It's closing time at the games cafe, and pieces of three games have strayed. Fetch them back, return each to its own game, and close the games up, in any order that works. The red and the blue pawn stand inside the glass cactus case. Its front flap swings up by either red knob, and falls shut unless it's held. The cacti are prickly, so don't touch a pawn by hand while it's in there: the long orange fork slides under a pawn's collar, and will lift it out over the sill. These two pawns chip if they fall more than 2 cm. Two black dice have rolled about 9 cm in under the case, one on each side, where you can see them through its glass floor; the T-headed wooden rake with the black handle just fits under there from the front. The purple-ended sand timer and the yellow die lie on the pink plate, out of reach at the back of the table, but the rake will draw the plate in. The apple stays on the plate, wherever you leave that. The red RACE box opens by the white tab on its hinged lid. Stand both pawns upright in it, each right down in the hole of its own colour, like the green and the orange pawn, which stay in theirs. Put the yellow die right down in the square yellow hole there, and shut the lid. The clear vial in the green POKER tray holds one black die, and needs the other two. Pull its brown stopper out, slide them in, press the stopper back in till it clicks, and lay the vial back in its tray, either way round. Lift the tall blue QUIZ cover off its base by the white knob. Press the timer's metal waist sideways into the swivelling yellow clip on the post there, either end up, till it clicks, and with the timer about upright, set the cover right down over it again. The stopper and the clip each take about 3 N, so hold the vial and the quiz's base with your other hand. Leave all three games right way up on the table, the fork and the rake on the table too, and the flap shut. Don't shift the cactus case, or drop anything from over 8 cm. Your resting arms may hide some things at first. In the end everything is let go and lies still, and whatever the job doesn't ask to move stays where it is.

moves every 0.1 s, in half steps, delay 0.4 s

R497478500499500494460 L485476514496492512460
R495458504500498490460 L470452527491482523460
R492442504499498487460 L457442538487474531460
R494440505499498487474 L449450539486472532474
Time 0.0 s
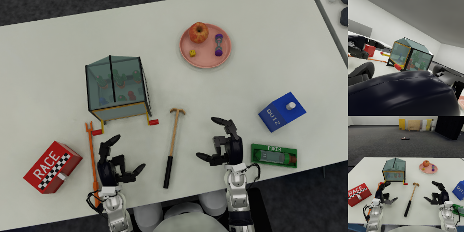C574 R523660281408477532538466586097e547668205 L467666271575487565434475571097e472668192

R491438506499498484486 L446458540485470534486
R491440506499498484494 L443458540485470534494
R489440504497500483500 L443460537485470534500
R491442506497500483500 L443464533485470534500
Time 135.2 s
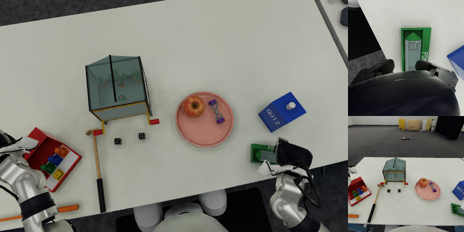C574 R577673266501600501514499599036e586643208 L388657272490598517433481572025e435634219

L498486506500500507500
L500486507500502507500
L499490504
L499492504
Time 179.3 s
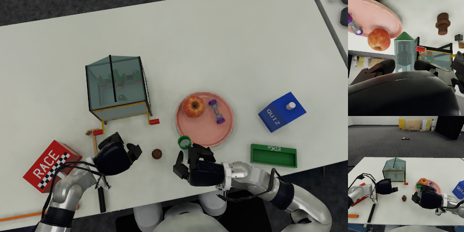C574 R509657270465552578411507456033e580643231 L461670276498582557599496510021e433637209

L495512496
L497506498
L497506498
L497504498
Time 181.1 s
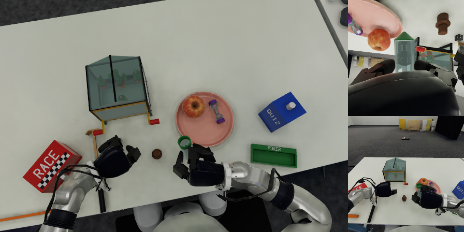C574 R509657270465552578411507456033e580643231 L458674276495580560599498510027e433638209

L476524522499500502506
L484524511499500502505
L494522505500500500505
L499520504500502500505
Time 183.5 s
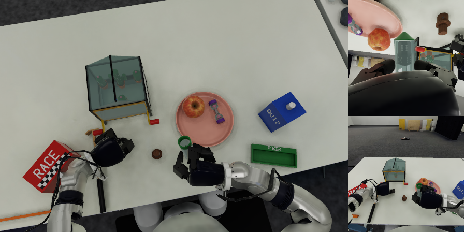C574 R509657270465552578411507456033e580643231 L452685283495580560599499511022e439641219

L500472500
L501444498
L517434497497502498490
L534440498495502494490
L542446496493500492490
L541446498493500492490
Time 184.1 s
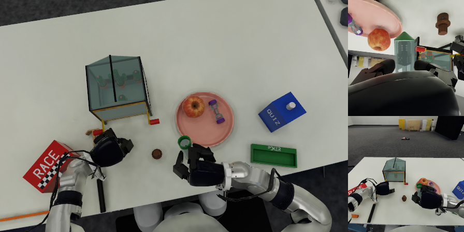C574 R509657270465552578411507456033e580643231 L451683283494580559599499511018e438640218

L564434497490500490490
L586424494487500488490
L604416490483500485490
L607416489482500484490
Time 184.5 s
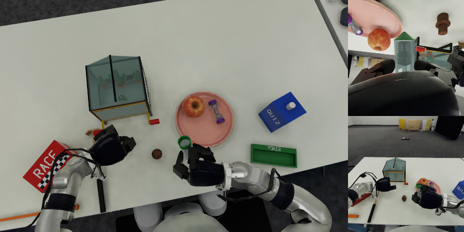C574 R509657270465552578411507456033e580643231 L456673282497582556599497510018e435635217

L608416488482500484490
L606418488482500484490
L604418487480498483490
L602418490480498483490
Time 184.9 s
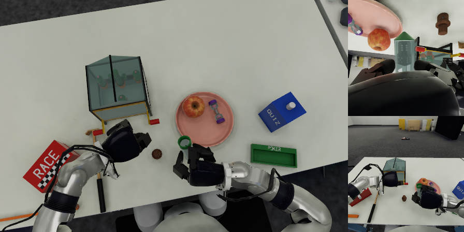C574 R509657270465552578411507456033e580643231 L474658282502588548599491511018e436632220

L576448489484496488490
L546476492489496492490
L526496495492496494490
L522496497496498495490
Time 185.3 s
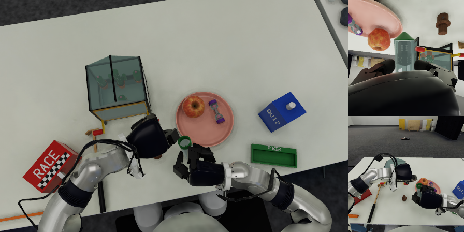C574 R509657270465552578411507456033e580643231 L491646280509591539598485511018e440630227

L520494497
L517494497500498497490
L515496496
L515496496497498498490
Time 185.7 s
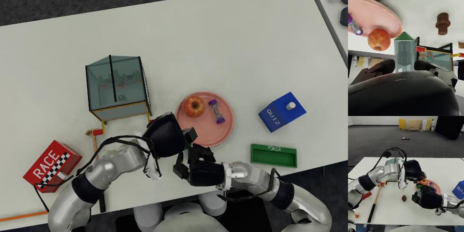C574 R509657270465552578411507456033e580643231 L500641278514594533597481514018e444629232

L514494498
L510496500
L504496501
L502496501
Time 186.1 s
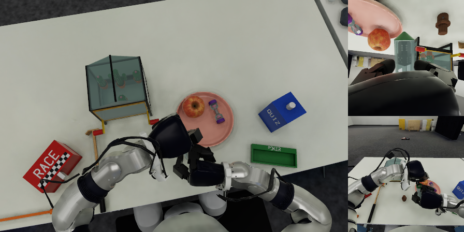C574 R509657270465552578411507456033e580643231 L503641277515594531597480514018e445630233

L500496500
L500496500
L502496501
L499496502
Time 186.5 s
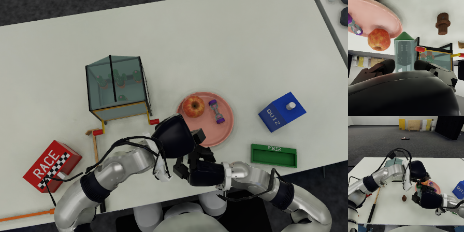C574 R509657270465552578411507456033e580643231 L504641277515594530597480515018e446630234

L499496502
hold
hold
hold
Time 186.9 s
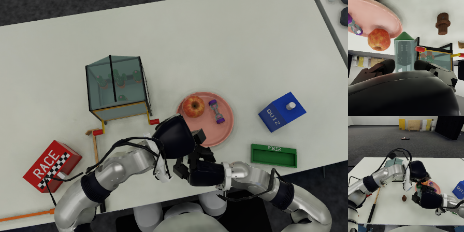C574 R509657270465552578411507456033e580643231 L505641277515594530597480515018e446630234

hold
L500504500
L500506500
L500508500
L503508500
L504512498
L505516496
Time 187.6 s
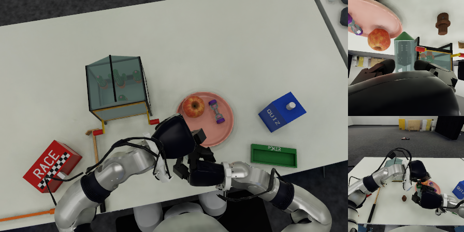C574 R509657270465552578411507456033e580643231 L505641277515594530597479515018e446630234

L506518495
L508516493
L506510495
L505506496
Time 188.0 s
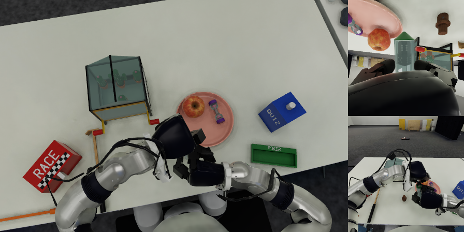C574 R509657270465552578411507456033e580643231 L505642277515594531597479516018e446631233

L504504498
L504504498
L504502498
L504502498
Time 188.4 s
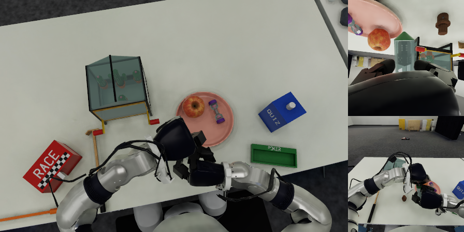C574 R509657270465552578411507456033e580643231 L505644276515594531597480516018e446632233

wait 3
L501500498500502500514
L501500498500502500513
L501500498500502500510
L499500502500500500506
L497500500500498500506
L497500500500498500505
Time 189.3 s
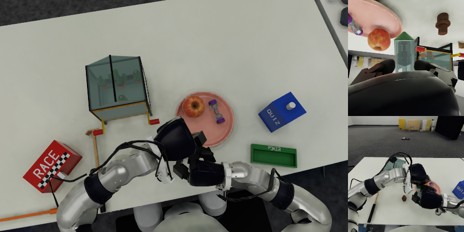C574 R509657270465552578411507456033e580643231 L505644276515594531597479515018e446633233

L490472510500498500505
L481444519500498500505
L452422512492492501505
L424418501484486501505
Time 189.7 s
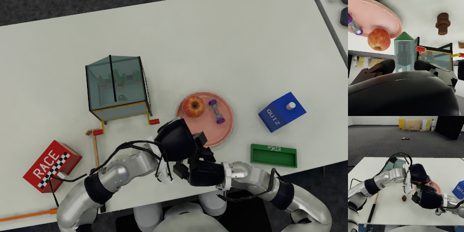C574 R509657270465552578411507456033e580643231 L506644276516594531597479514020e446632233

L412444495483484500505
L419470492486488499505
L420486493487488501500
L449492495490492500500
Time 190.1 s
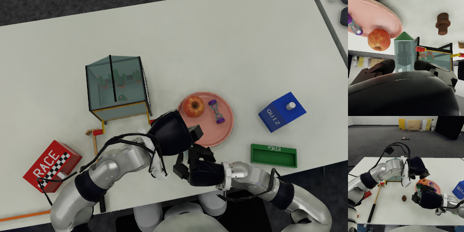C574 R509657270465552578411507456033e580643231 L500635278513595530597481518020e445626233

L455518497490492500500
L455542497487490501500
L444554498486484502500
L457562501488484503500
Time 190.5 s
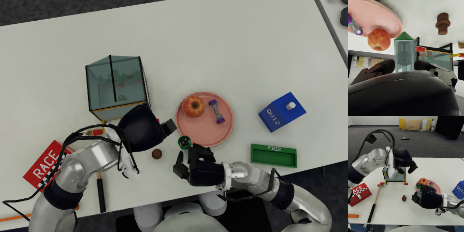C574 R509657270465552578411507456033e580643231 L485630278509597523595485528021e439622228

L472572501490486503500
L480578503490486503500
L486552502495490504500
L488550503495490504500
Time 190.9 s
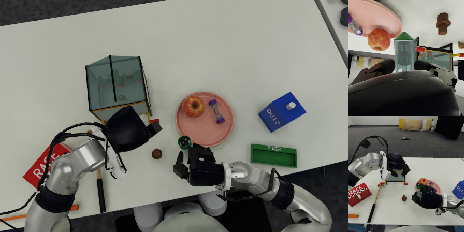C574 R509657270465552578411507456033e580643231 L477637277507599515593488536021e437624224

L486562502493490502500
L484572501490488503500
L488552503493492502500
L490544503496492502500
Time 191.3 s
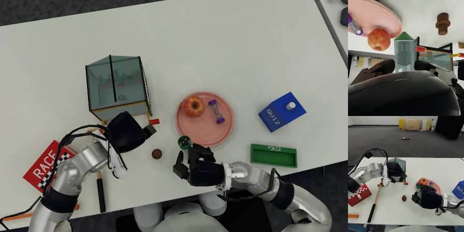C574 R509657270465552578411507456033e580643231 L474649277504599510590492543021e436628222

L490542503496494502500
L492540501496494502500
L493532502
L494526501497496500500
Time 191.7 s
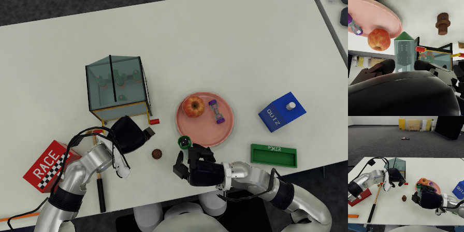C574 R509657270465552578411507456033e580643231 L472660277503600505588495548021e436632221

L494522501
L494520501497496500500e504516498
L496518499e504516498
L494514501
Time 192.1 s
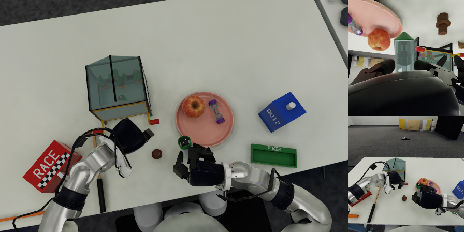C574 R509657270465552578411507456033e580643231 L471667277502600503586497550021e437635221

L493512502500496503500
L499508502
L499504502
hold
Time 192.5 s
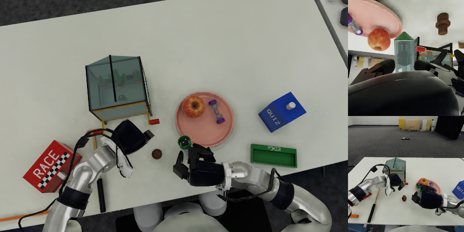C574 R509657270465552578411507456033e580643231 L471671277502600501585498552021e438637220

hold
hold
L527506490498500499521
L553512482498500499521
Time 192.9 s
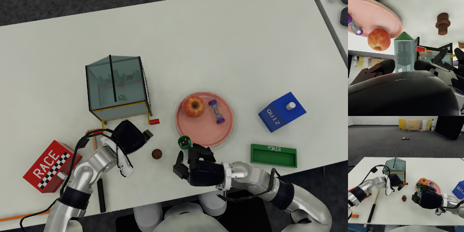C574 R509657270465552578411507456033e580643231 L470672277501600501585499553021e438638220

L564512477500502500517
L556508482502500501512
L543506485500500503509
L527504490500500503507
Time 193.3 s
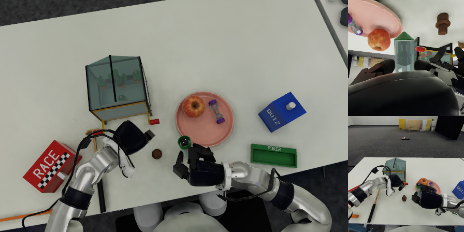C574 R509657270465552578411507456033e580643231 L473673276502600501585498553027e438639220

L516512492500500503506
L513518492499500502506
L515520493499500502505
L514516495502500501505
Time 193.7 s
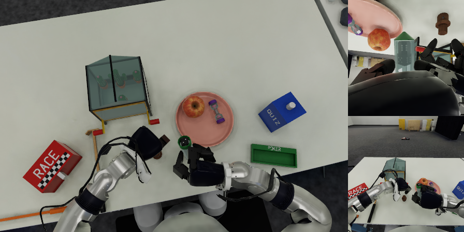C574 R509657270465552578411507456033e580643231 L482674273502600501585498553036e441643220

L507516498502500501505
L504516498502502501505
L503516500500502500505
L501518498500502500505
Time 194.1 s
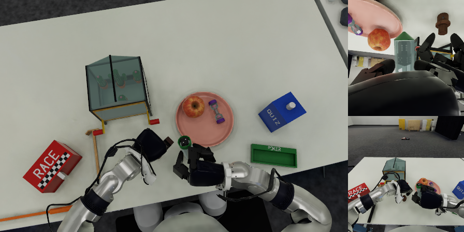C574 R509657270465552578411507456033e580643231 L485677272501600500585499553037e442645220

L502514497500502500505
L502508497
L502502497
hold
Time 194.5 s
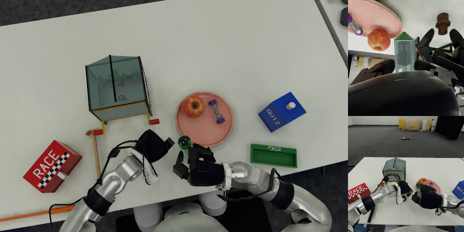C574 R509657270465552578411507456033e580643231 L485679272501600501584498554038e443646220

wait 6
L500502500500500500460
L500502500500500500460
L500500500500500500475
L500500500500500500485
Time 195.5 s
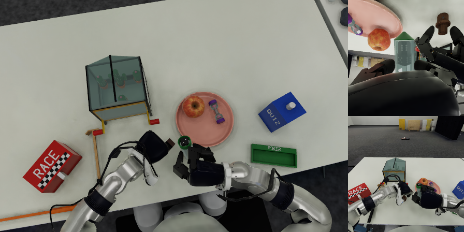C574 R509657270465552578411507456033e580643231 L486680272501600501585498553038e443646220

L500500500500500500485
L499500502500500500485
hold
hold
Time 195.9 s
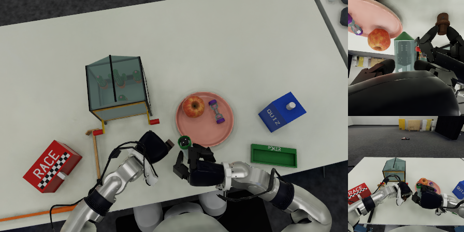C574 R509657270465552578411507456033e580643231 L486681272501600501585498553019e443646220

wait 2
L500474500
L500446500
L502408494498504496490
L503388490496508492490
L506378482491512488490
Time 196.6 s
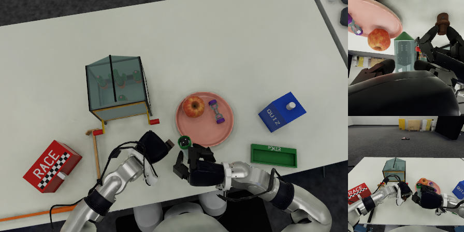C574 R509657270465552578411507456033e580643231 L485680272501600501585499552019e442646220

L508378476489516487490
L506378475488516486490
L503378472489516484490
L503378472489516484490
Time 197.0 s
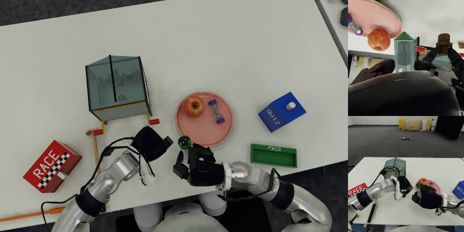C574 R509657270465552578411507456033e580643231 L485665271502600499586499550019e440640222

L502380474488516486490
L501380476488516486490
L499380477488516486490
L515388486486516482490
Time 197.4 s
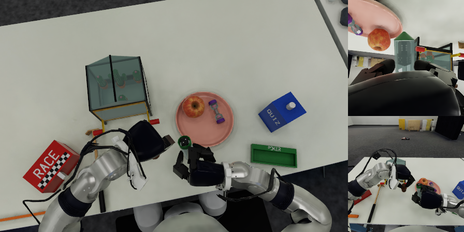C574 R509657270465552578411507456033e580643231 L486644268508599493591496542019e439630225

L534396498486518482490
L538448516486516485490
L532494531488510489490
L527524537490506493490
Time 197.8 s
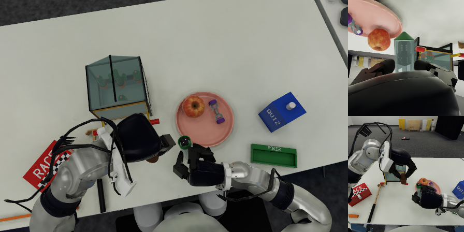C574 R509657270465552578411507456033e580643231 L487622264513598487594492533019e440620229

L530528540494506495490
L525532541495506494490
L518538540495506494490
L513542539498506493490
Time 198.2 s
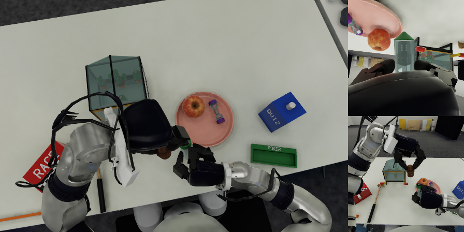C574 R509657270465552578411507456033e580643231 L494614266519596478596486523019e448616236

L512544538496504495490
L505528526
L504528518500502497490
L506528512500504497490
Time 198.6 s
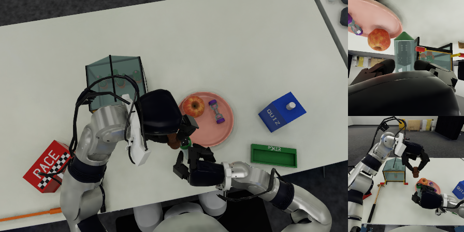C574 R509657270465552578411507456033e580643231 L499620273522594474597483520019e454618240

L510530510
L505518506
L505516506498502499490
L506514505
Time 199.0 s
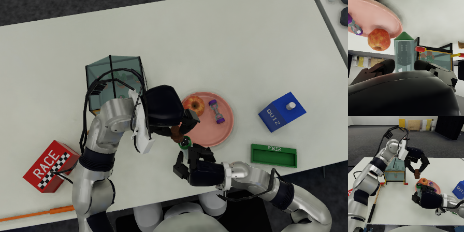C574 R509657270465552578411507456033e580643231 L500627277524593472597481518019e458620242

L506516505
L504514505500502497490
L506514505
L506514505
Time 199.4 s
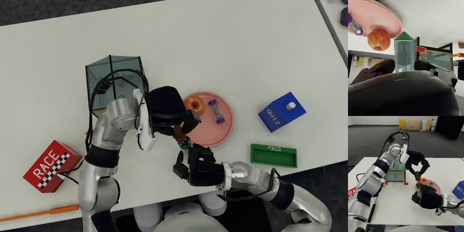C574 R509657270465552578411507456033e580643231 L502631278524592470597480517019e460622243

L505510504
L502506501
hold
hold
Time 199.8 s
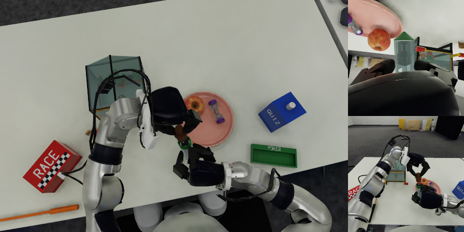C574 R509657270465552578411507456033e580643231 L503633279525592469597479516019e462623243

hold
hold
hold
hold
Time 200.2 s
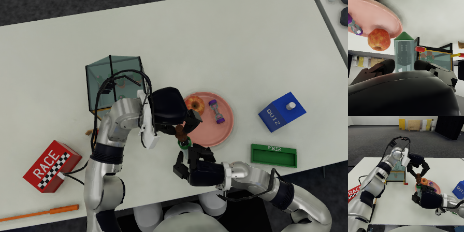C574 R509657270465552578411507456033e580643231 L503635280525592469596479516019e462623243

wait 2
L503504500
L505510496
L505516496
L504520495
L501514498
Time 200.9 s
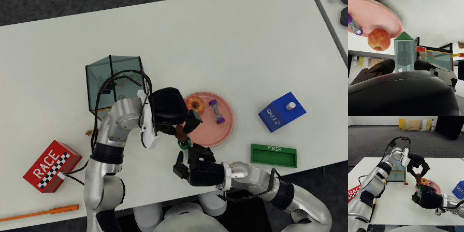C574 R509657270465552578411507456033e580643231 L503635280525592469597479516019e462623243

L501512498
L501512498
L501514498
L502516497
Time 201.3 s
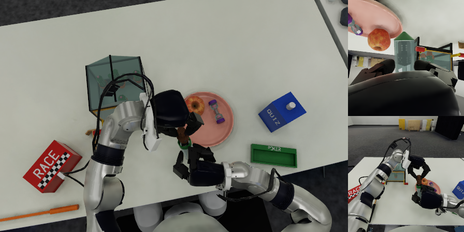C574 R509657270465552578411507456033e580643231 L504637279525592469596478515019e461625243

R500496503 L502518497
R500496503 L502518494
R499494504 L501516496
R498492503 L501514496
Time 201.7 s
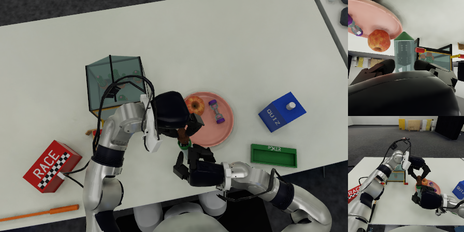C574 R509658270466553577411507455033e580643231 L504638279526592470596478515019e461626243

R498492503 L500514497
R499492502 L500514497
R499494502 L500514497
R499494502 L500514497
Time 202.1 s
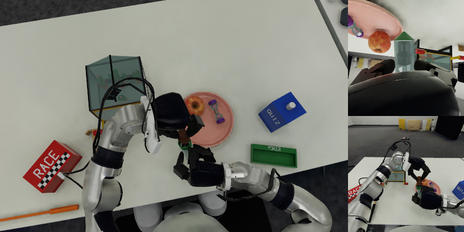C574 R509658269466554577411508455033e580643231 L505638278527592471596477516019e460627242

R499494502 L500512497
R497494500 L500510497
R497494500 L500510497
R497494500 L500510497
R501508496
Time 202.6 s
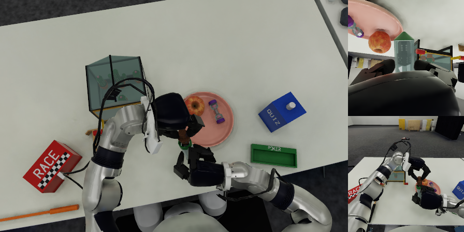C574 R509658270466554577411508456033e580643231 L505638278527592471596477516019e460627242

R504518495495498494490
R504516495495498494490
R502514497495500494490
R502512497 L500496503
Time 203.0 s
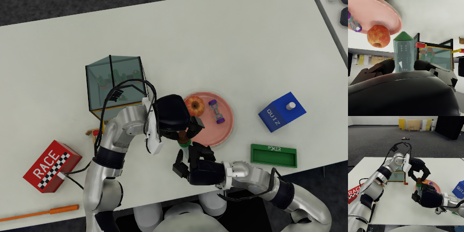C574 R509655271464550579410506456033e580643231 L505640278525592469597479516019e460628242

R503508500 L500496503
R501502498 L502496501
L502496501
L502496501
